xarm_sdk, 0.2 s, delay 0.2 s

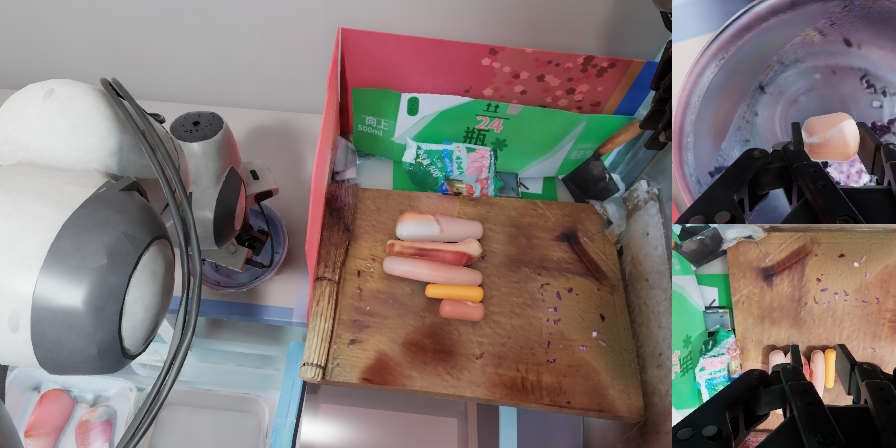R 603 -321 388, 0 0 -100, -100 -5 0, 30. L 540 251 27, 0 0 -100, 21 98 0, 43. Camera 112 0 882, 51 8 -85, 16 -99 0
right.set_servo_cartesian([602.5, -321.2, 388.0, 180.0, 0.0, -87.4])
right.set_gripper_position(288)
left.set_servo_cartesian([540.4, 250.9, 27.0, 179.8, -0.1, 167.9])
left.set_gripper_position(416)

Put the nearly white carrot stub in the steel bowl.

right.set_servo_cartesian([602.7, -321.2, 388.0, 180.0, 0.0, -87.4])
right.set_gripper_position(296)
left.set_servo_cartesian([538.1, 250.8, 28.3, 179.8, -0.2, 167.9])
left.set_gripper_position(526)
